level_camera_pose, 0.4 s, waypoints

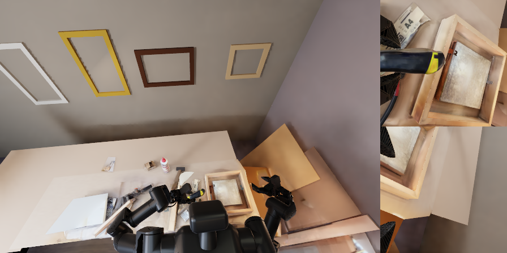R 457 1131 461, -40 58 71, 88 4 46, 95. L -3 1202 367, 58 77 25, 41 -1 -91, 42. Camera 1336, -2 75 66, 100 2 0
R614783365460558571588504546095 L499801342558577525541499409042

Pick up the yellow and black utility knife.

L509798346563577515523500403000
